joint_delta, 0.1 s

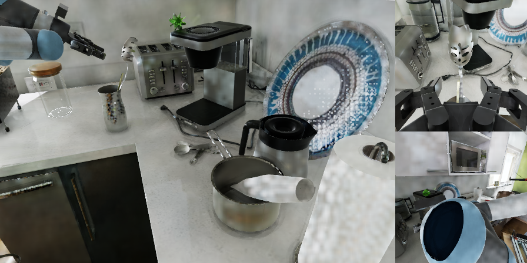R joints -125 -75 91 -148 -131 36, 414 546 293, 82 5 -57, 6 -100 0, 60. Camera 459 -420 534, 24 82 -52, 95 -30 -3

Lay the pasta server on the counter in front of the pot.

R495507501490504495492
